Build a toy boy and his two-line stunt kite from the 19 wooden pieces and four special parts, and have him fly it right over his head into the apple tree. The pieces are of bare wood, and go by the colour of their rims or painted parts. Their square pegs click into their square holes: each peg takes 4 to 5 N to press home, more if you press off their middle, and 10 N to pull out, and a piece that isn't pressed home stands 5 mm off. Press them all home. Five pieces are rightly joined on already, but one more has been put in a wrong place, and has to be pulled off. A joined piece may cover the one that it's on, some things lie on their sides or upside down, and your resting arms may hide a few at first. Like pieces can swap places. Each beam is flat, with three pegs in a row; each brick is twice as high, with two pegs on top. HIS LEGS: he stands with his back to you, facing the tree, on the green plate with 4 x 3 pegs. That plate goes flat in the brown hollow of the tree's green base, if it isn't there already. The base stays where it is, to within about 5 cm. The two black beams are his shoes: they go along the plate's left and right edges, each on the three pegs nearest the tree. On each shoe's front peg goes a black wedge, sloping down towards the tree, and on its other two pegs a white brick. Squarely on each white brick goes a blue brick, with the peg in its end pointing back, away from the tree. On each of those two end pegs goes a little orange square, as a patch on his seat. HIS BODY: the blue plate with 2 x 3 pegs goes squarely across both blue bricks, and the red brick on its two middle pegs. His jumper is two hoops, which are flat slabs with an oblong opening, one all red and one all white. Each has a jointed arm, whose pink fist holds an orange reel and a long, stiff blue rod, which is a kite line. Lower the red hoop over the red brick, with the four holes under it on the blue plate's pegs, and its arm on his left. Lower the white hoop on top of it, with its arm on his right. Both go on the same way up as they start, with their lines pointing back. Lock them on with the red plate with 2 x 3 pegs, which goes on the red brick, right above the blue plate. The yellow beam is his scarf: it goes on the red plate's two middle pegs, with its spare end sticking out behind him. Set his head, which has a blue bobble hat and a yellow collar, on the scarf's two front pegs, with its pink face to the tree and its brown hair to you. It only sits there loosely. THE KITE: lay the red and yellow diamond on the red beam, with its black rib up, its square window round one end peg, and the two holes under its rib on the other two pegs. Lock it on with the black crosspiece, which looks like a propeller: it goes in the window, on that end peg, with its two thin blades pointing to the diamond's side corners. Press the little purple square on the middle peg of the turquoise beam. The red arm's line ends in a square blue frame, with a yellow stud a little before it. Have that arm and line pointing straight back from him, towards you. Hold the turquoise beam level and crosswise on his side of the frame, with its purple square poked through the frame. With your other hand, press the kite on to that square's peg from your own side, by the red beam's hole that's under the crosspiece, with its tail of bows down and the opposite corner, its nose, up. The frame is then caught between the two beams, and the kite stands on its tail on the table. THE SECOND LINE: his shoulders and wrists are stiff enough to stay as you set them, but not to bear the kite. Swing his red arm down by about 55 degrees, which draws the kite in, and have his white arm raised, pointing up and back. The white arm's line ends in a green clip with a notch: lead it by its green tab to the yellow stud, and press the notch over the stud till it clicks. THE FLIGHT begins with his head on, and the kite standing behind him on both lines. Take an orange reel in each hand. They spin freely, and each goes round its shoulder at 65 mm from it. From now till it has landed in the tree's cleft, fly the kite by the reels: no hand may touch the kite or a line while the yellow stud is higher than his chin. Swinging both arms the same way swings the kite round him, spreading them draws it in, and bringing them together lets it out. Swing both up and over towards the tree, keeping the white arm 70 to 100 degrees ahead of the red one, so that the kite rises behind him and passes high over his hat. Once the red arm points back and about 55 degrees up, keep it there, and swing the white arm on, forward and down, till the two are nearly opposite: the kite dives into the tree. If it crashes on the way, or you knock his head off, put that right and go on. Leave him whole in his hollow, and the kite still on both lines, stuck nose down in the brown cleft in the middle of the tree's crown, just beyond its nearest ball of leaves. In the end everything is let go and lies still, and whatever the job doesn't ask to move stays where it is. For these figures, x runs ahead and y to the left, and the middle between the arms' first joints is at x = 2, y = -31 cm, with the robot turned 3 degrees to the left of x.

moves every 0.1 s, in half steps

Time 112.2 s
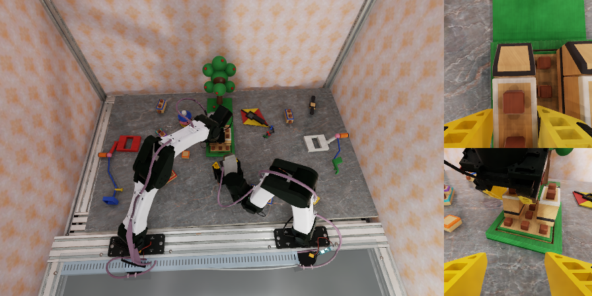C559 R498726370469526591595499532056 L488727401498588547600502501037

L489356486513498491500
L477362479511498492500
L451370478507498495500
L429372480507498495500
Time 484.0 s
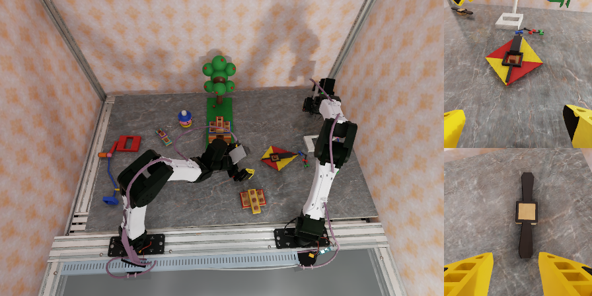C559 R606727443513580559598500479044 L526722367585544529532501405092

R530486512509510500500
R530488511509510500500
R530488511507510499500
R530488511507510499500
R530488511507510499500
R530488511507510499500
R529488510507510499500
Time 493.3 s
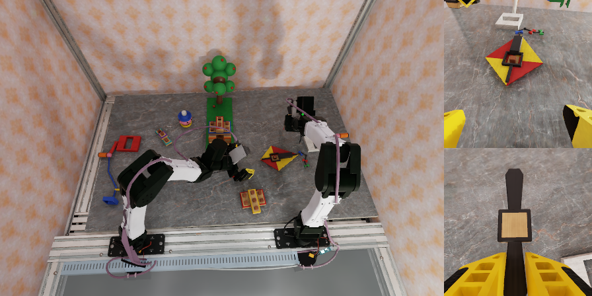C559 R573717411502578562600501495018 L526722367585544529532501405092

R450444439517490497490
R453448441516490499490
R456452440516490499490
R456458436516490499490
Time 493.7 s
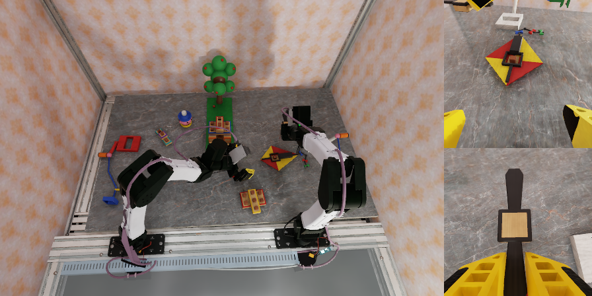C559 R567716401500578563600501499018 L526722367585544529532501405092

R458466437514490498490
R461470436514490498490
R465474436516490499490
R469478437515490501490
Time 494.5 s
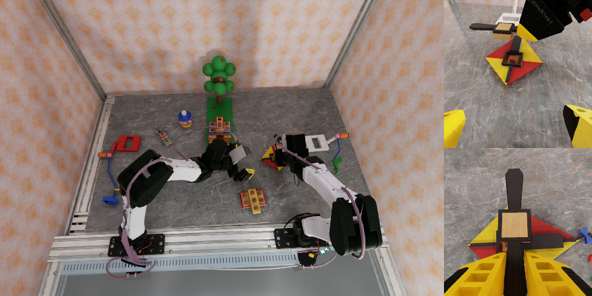C559 R558721374492577563599501511018 L526722367585544529532501405092

R483496471515494501490
R487490487513496500490
R488490501513496500490
R490488511513498500490
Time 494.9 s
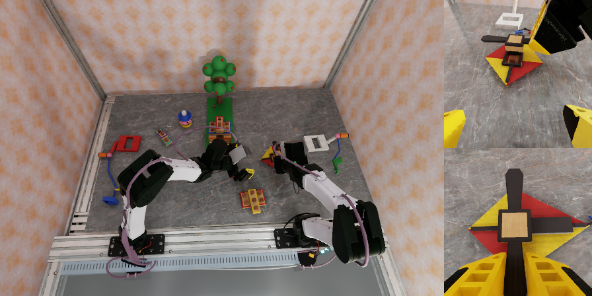C559 R557725370492578562599501512018 L526722367585544529532501405092

R490494511513498500490
R490490511512498499490
R490492511509498500490
R490492511509498500490
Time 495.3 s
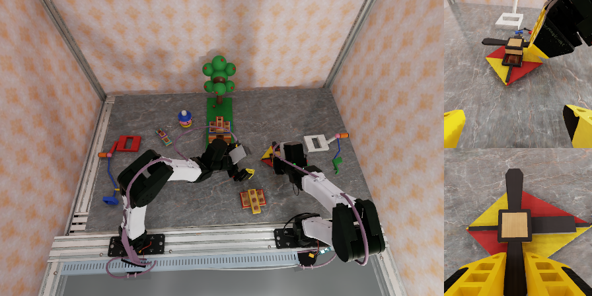C559 R557727370492577563599501512018 L526722367585544529532501405092

R491498509509498500490
R492502507507498499490
R491500509507498499490
R490492511509498500490
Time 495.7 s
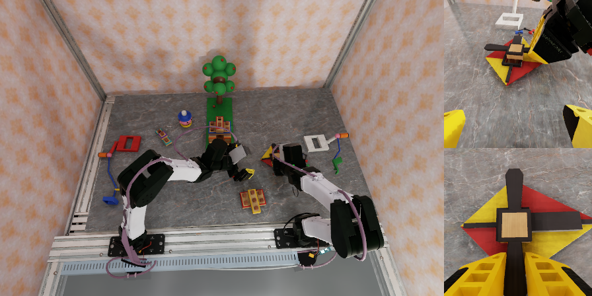C559 R557730370492578562599500512018 L526722367585544529532501405092

R490486511509498500490
R491482509509498500490
R491482509509498500490
R491484509509498500490
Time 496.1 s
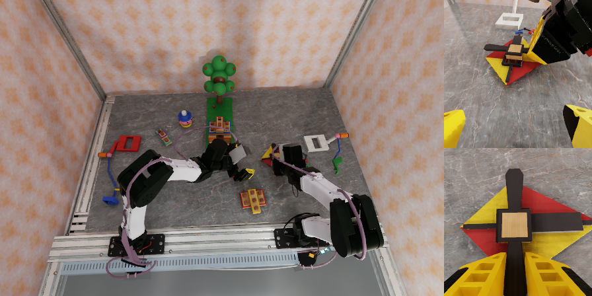C559 R557730370492577563599501512018 L526722367585544529532501405092

R492484507509498500490
R492484507507498499490
R492484507507498499490
R492482507507498499490
R492482507507498499490
R492482507507498499490
R492482507507498499490
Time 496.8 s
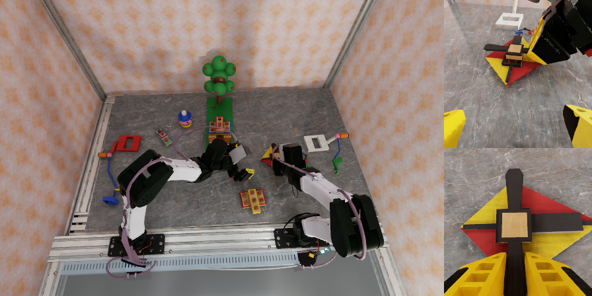C559 R557730370492577563599500512018 L526722367585544529532501405092

R492482507507498499490
R494482508507498499490
R496484509506498501490
R496484507506500501490
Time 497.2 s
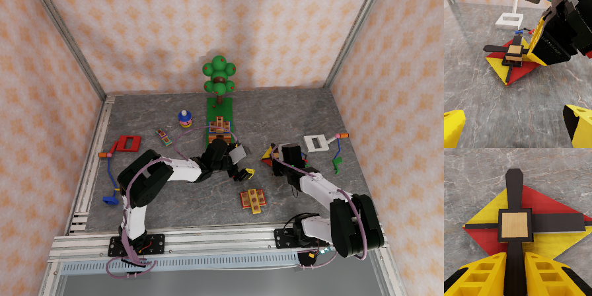C559 R556730370492577563599500513018 L526722367585544529532501405092

R496484507506500501490
R496484507506500501490
R498484508506500501490
R498484508506500501490
R498484508506500501490
R496484507505500503490
R496484507505500503490
R496484507505500503490
R496484507506498501490
R496484507506498501490
R496486507506498501490
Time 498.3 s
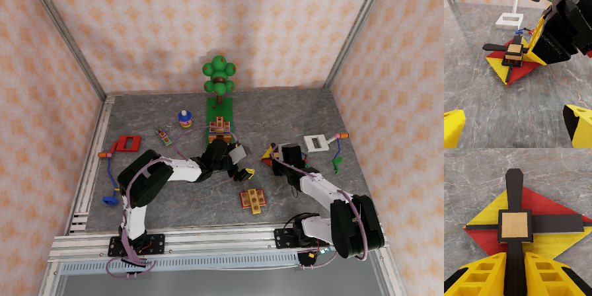C559 R556730370492577564599500513018 L526722367585544529532501405092

R496488507
R496488507
R497490505
R497490505
R497490505
R497490505
R497494505
R499504506501498498490
R500510504499498497490
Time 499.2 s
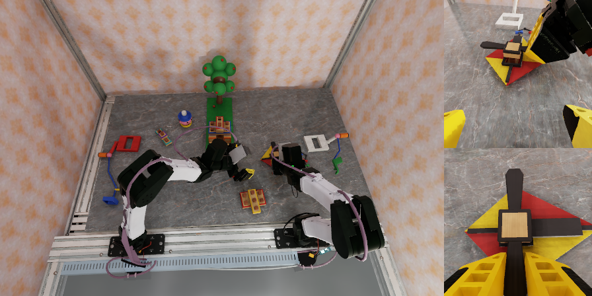C559 R556729371492575565599500513018 L526722367585544529532501405092

R501512503
R502514501496498496490
R501516498496498496490
R502514496496498496490
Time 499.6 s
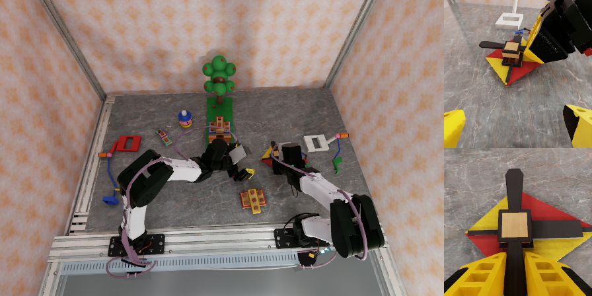C559 R556729371492575566599500513018 L526722367585544529532501405092

R501512498496498496490
R502514496496498496490
R502514496496498496490
R502514496496498496490
R504514497496498496490
R502514496496498496490
R502512496
R501510498
R501510498
R501510498
R501510498
R501510498
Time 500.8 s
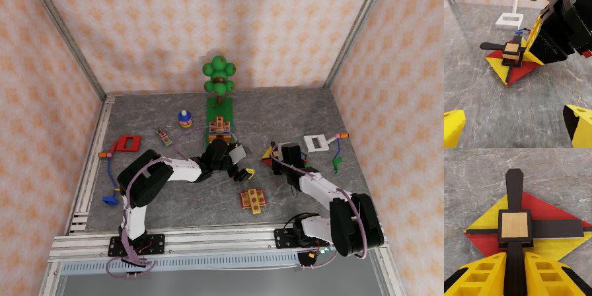C559 R556730371492576565599499513018 L526722367585544529532501405092

R501508498
hold
hold
hold
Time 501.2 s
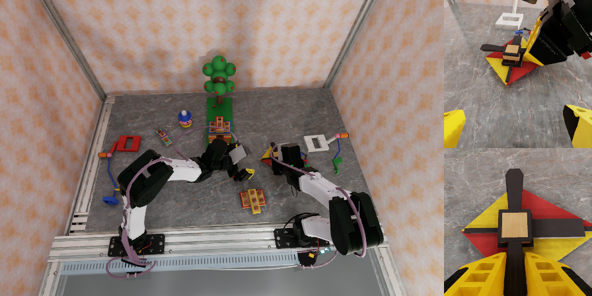C559 R556730371493576565599498514018 L526722367585544529532501405092

R501506498499500502490
R501508498
R501512498500498504490
R502516496
R503518495
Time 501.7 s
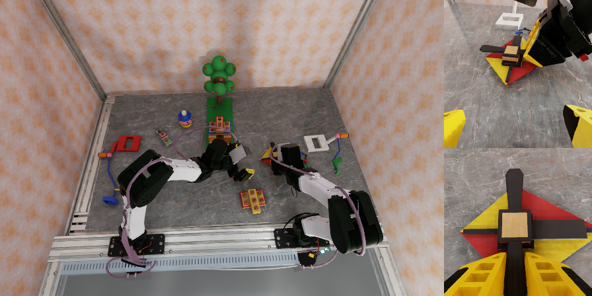C559 R556731372492576565599498514018 L526722367585544529532501405092

R500518496499496506490
R500512496499496506490
R501510494499498506490
R502510492497498505490
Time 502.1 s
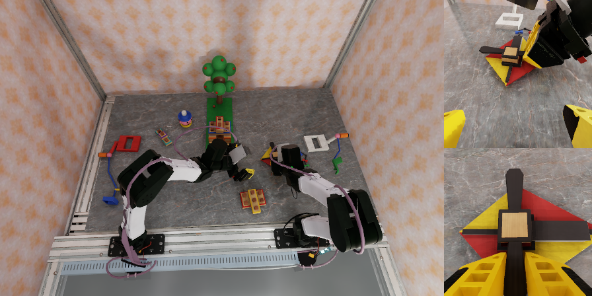C559 R556732372491575566599498515018 L526722367585544529532501405092

R502510492496498504490
R502510492496500504490
R502510492496500504490
R502510492496500504490
R502510492496500504490
R502510492496500504490
R502510492496500504490
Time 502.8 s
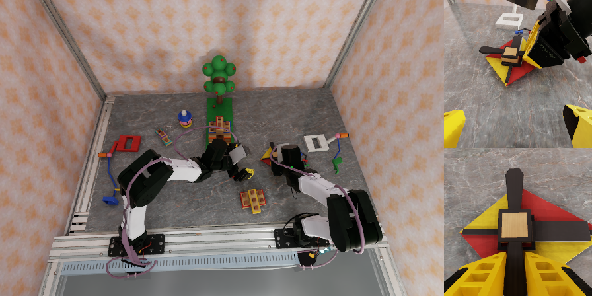C559 R556732372491574566599498516018 L526722367585544529532501405092

R502510492496500504490
R502510492
R502510492
R502510492
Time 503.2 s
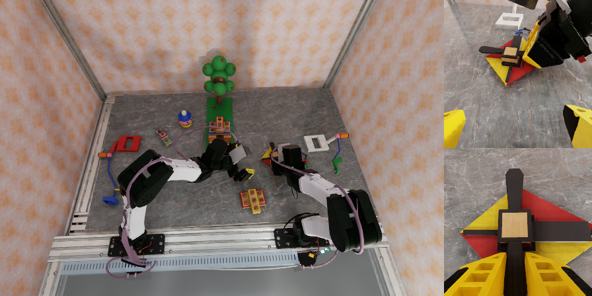C559 R556732372490574566599500516018 L526722367585544529532501405092

R502510492
R503488490
R504464493
R504442493
R503422499
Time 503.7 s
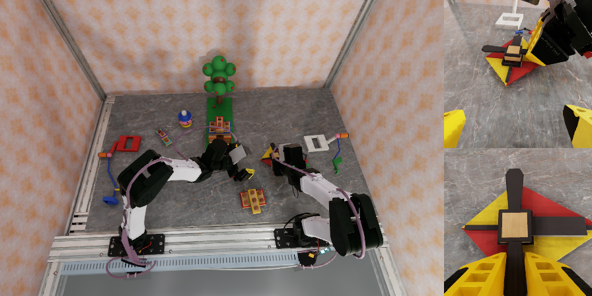C559 R556731371490576564599500516018 L526722367585544529532501405092

R500438504
R502466501
R502492496
R501496498
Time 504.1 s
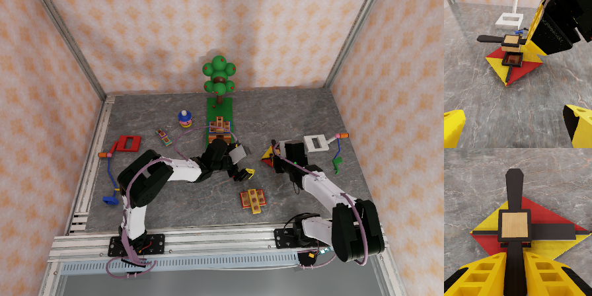C559 R556725371489576565599501516018 L526722367585544529532501405092

R500500500
R500504500
hold
R500498504
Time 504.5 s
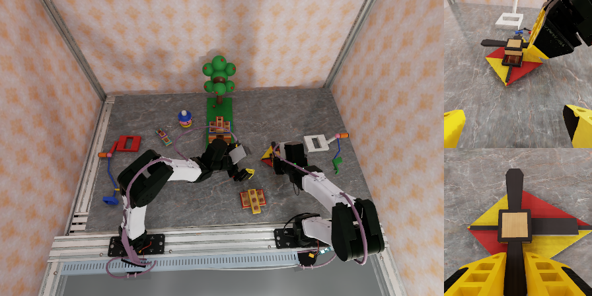C559 R557727370490577563599500516018 L526722367585544529532501405092

R498490508
R497488510506500501490
R497488510
R498488508
R498490508
R498490508
R498490508
R497488510
R497488510
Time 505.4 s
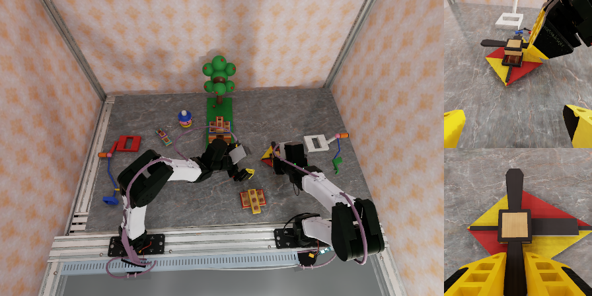C559 R557727370490577563599501516018 L526722367585544529532501405092

R498490508
R499490506
R499490506
R499490506
R499490506
R499490506
R499490506
R499492506
R499492506
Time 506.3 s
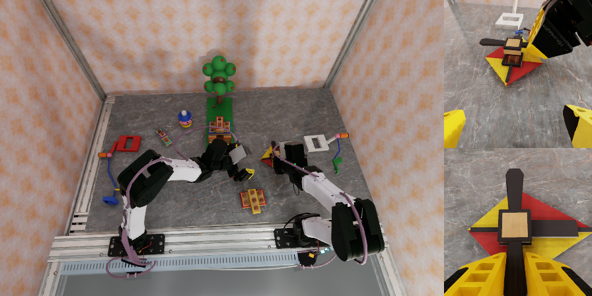C559 R557727371489576564599501516018 L526722367585544529532501405092

R500492504
R500494504
R500494504
R500494504
R498494504
R498494504
R500494504
R500494504
R498494504
R498494504
R500494504
R500494504
R499494502
R499494502
R501494503
R501494503
R498494504
R498494504
R500494504
R501494503
R501494503
R499494502
R499494502
R500494504
R501494503
R499494502
R498494504
R501498503
R499504502
R499508502
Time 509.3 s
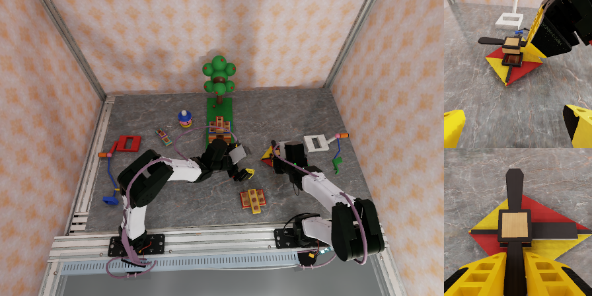C559 R556727371489575565599501516018 L526722367585544529532501405092

R500514500
R501518498
R501520498
R500520500
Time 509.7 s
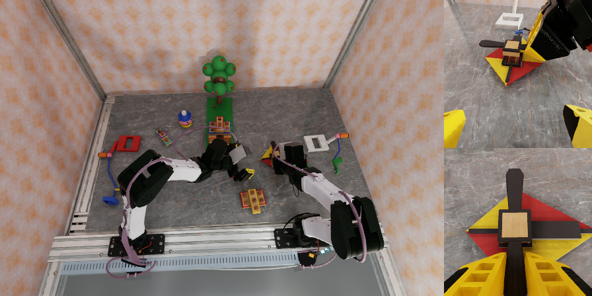C559 R556729371489575565599501516018 L526722367585544529532501405092

R500520500
R500514500
R500508500
hold
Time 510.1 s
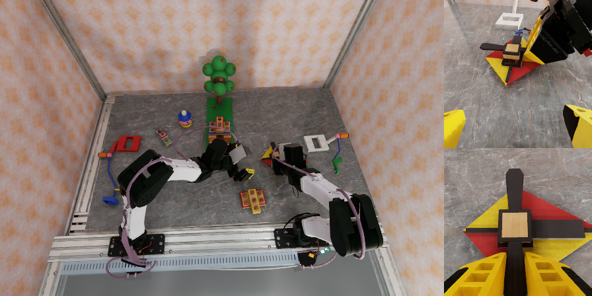C559 R556730371489575565599501516018 L526722367585544529532501405092

R501504498
R501506498
R501506498
R502506496
R500506496
R500506496
R502506496
R502506496
R500506496
R500506496
R502506496
R502506496
R500506496
R500506496
R502506496
R502506496
R502506496
R500506496
R502506496
R502506496
R501506498
R501506498
R501506498
R501506498
R499506497
R502504496
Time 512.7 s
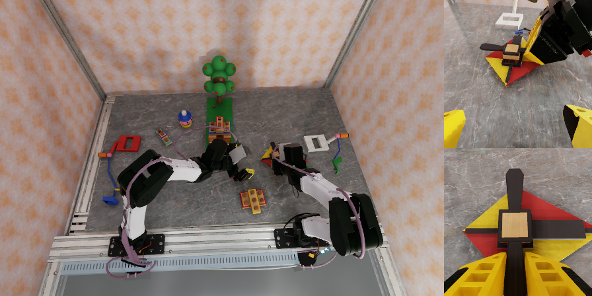C559 R556730371489575565599501516018 L526722367585544529532501405092

R501504498
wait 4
R499504497
R500504496
hold
hold
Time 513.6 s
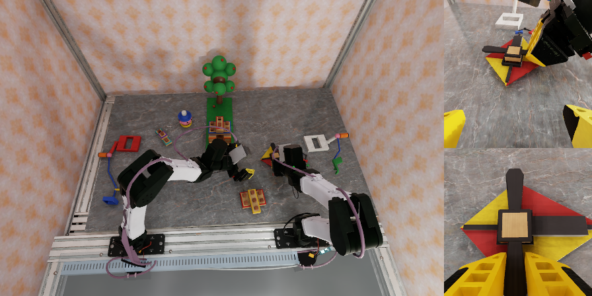C559 R557731371489576565599501516018 L526722367585544529532501405092

hold
hold
R499496502
hold
hold
hold
R499496502
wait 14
R498500504
R498500504
R498500504
R498500504
R498500504
R498500504
R500500504
hold
hold
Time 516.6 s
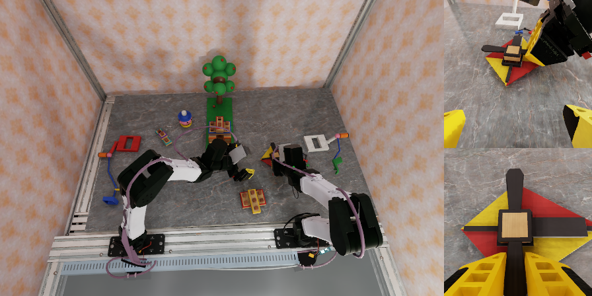C559 R556731371489575565599501516018 L526722367585544529532501405092

hold
hold
hold
hold
hold
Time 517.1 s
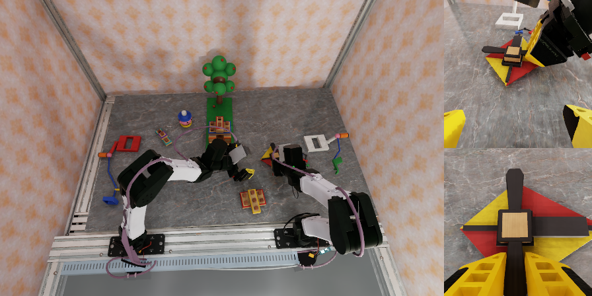C559 R556732371489575565599501516018 L526722367585544529532501405092

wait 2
R499502502
R500506500
R500510500498498499490
R501510498
R501510498
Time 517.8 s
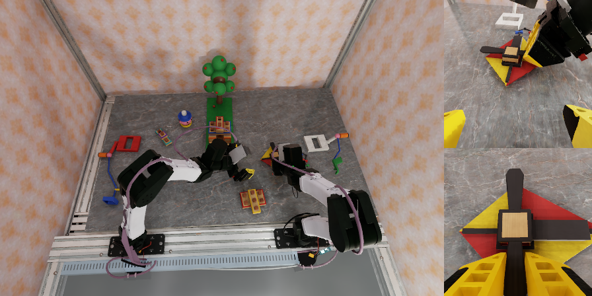C559 R556732372489575565599500516018 L526722367585544529532501405092

R500508496
R501508494
R502508492
R502508492
R502510492
R502510492
R502508492
R502508492
R502508492
R502510492
R502508492
R502508492
R502486492
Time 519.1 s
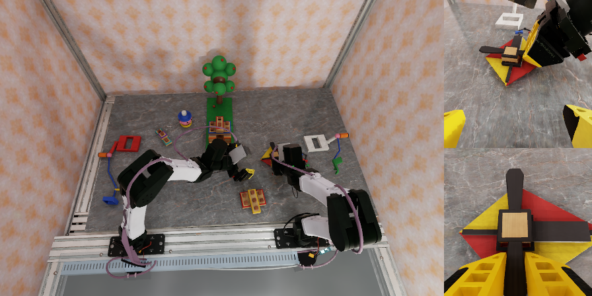C559 R556732372489575565599500516018 L526722367585544529532501405092

R500464491
R500444491
R499432488499502502490
R502466483
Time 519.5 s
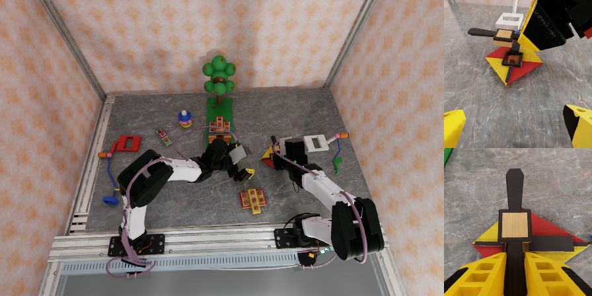C559 R556722375489572569599500516018 L526722367585544529532501405092

R503504477489502499490
R504528473487502498490
R503530477489502499490
R504536479489502499490
